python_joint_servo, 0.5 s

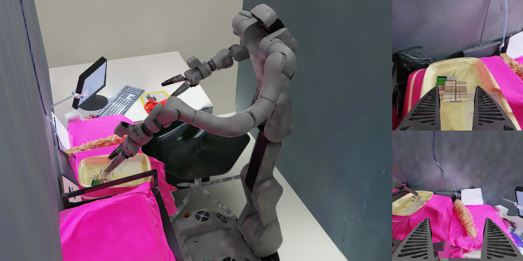R joints -144 3 8 -167 4 -24 7, 232 -252 206, 93 2 -36, 2 -100 1, 119. L joints 27 26 34 -86 -59 65 20, 610 92 107, 64 -25 -72, -36 -93 0, 82. Base. Camera 805 1584 1276, -30 -77 -56, -93 37 0
right.servo_j([-2.507, 0.058, 0.144, -2.920, 0.068, -0.425, 0.121])
right.gripper.move(0.119)
left.servo_j([0.476, 0.450, 0.592, -1.499, -1.022, 1.132, 0.352])
left.gripper.move(0.082)
base.move(0.000, 0.000, 0.000)

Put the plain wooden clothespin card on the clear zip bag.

left.servo_j([0.460, 0.446, 0.641, -1.435, -0.993, 1.075, 0.306])
left.gripper.move(0.078)
